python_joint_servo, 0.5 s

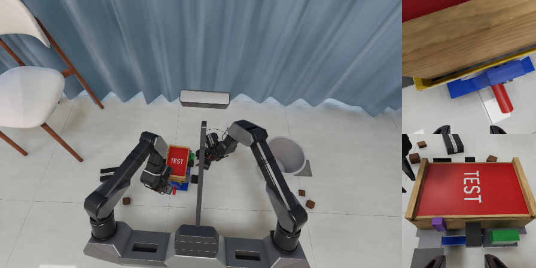R joints 36 136 -73 -20 7 -58, 302 7 216, 3 53 -85, 100 -5 0, 34. L joints -28 152 -32 -70 17 1, 174 187 116, 15 -3 -99, -37 -93 -3, 35. Camera -122 -13 1284, 49 1 -87, 6 -100 2
right.servo_j([0.635, 2.369, -1.276, -0.345, 0.114, -1.004])
right.gripper.move(0.034)
left.servo_j([-0.491, 2.655, -0.567, -1.230, 0.302, 0.011])
left.gripper.move(0.035)

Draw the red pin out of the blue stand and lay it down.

right.gripper.move(0.033)
left.servo_j([-0.598, 2.790, -0.653, -1.304, 0.397, -0.240])
